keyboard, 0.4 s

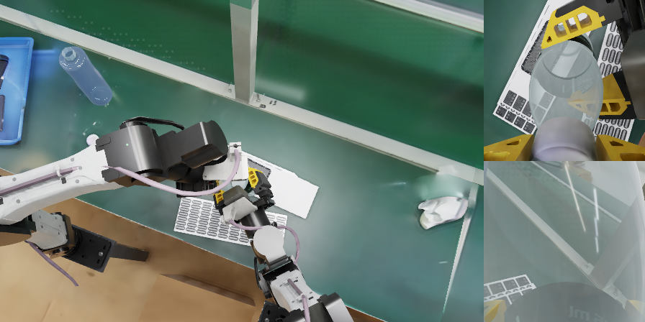R -15 880 205, -41 8 91, 83 -38 41, 62. L -56 780 193, 39 92 11, 7 9 -99, 32. Camera 1031, 0 96 27, 100 0 0

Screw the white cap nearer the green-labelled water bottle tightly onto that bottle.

R> x10 L> d1 f1 i8 e21 j2 x32
